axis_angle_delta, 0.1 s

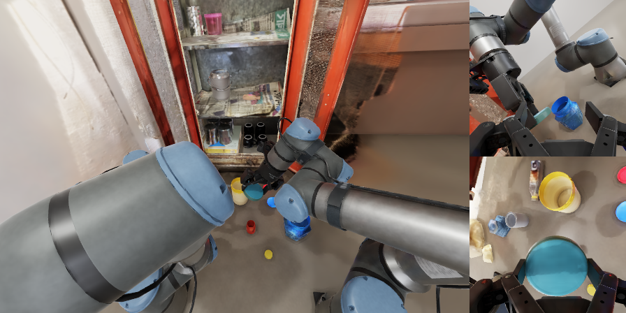R 313 -3 216, 4 43 -90, 18 -89 -42, 81. L 242 76 255, -4 -100 -9, -77 9 -63, 79. Camera -112 -9 744, 75 12 -65, 11 -99 -6

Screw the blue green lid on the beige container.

right position: 2.8 3.2 -3.9; rotation: -0.99 0.12 -0.08 15.9; gripper: 4.1
left position: 1.0 5.2 -3.0; rotation: 0.64 -0.75 -0.18 23.4
